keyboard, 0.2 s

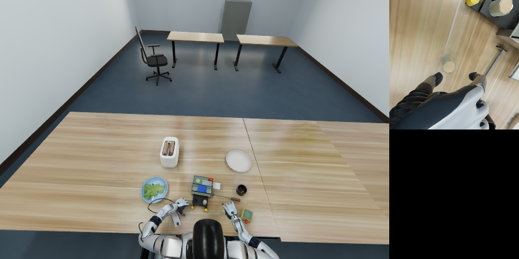R 242 1078 269, -6 97 22, -30 -23 93, 41, tips 9 72 136, 10 128 135, -5 80 89, -20 82 88, -33 86 82. L -17 1130 275, 36 88 -32, 68 -1 74, 71, tips -11 59 136, -15 147 129, 7 81 87, 20 83 85, 34 87 79. Camera 1147, 2 74 68, 100 -3 0

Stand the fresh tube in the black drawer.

R> a1 f6 z4
